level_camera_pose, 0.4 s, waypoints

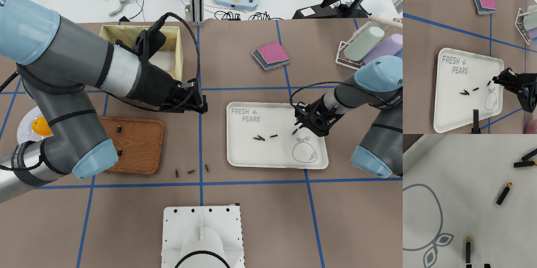R 379 605 229, -2 100 1, -70 -2 71, 17. L 1 375 185, 71 71 1, 71 -71 1, 10. Camera 648, 0 95 30, 100 0 0
R595651307498600501430498571017 L500594296571571501571429501010

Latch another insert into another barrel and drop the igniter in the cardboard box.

R598653307501600500431501573017 L500594296571571501571429501000
